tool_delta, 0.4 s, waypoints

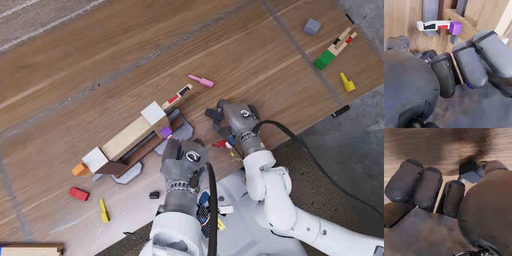R 77 751 197, -44 87 22, -35 6 -93, 19, tips -20 -151 232, -18 -175 234, -4 -138 138, 19 -142 130, 32 -145 124. L -3 587 45, -18 98 3, -5 -4 100, 37, tips -50 144 230, -48 188 230, -18 138 131, 4 142 127, 22 145 123. Camera 768, 0 98 21, 100 0 0

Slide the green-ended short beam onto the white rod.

R504500507500500500481t500500500i500500500 L499500500500500500503t500500500i500500500l500500500
